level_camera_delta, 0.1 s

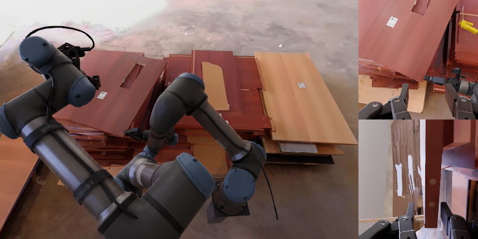R -345 1030 613, -99 0 16, 0 100 0, 35. L -370 556 547, -4 89 46, 100 0 10, 49. Camera 1201, -1 82 57, 100 2 0

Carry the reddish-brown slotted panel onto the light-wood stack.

R486500502500500500499 L500500500500500500499
